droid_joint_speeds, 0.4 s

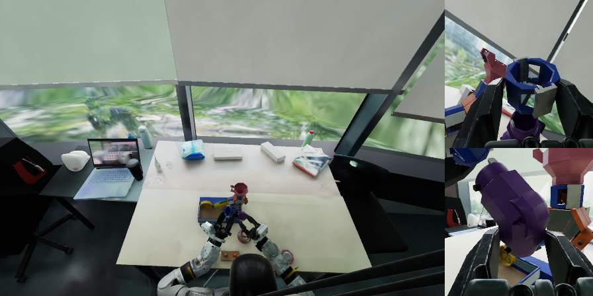R joints -22 -32 32 -9 36 -14 9, 323 -2 172, 67 69 26, 72 -69 0, 36. L joints -23 47 -40 -33 -62 -29 20, 305 56 258, 81 -40 43, -58 -66 48, 40. Camera -73 66 1016, 70 4 -71, 6 -100 0

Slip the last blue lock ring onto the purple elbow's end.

[0.00, 0.00, 0.00, 0.00, 0.00, 0.00, 0.00, 1.00, 0.00, -0.12, -0.06, 0.13, 0.07, -0.04, -0.05, 1.00]
